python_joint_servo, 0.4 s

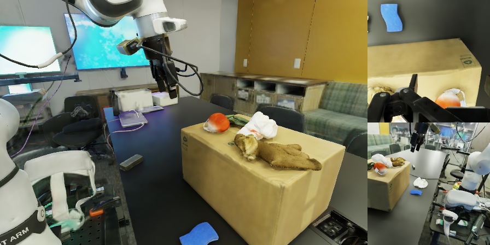R joints 5 -33 7 -144 8 124 4, 412 107 448, 19 6 -98, -5 100 5, 89. Camera 242 -427 560, 36 87 -35, 92 -39 -4
arm.servo_j([0.084, -0.581, 0.119, -2.518, 0.147, 2.168, 0.075])
arm.gripper.move(0.089)

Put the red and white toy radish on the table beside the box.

arm.servo_j([0.064, -0.321, 0.116, -2.335, 0.104, 2.225, 0.043])
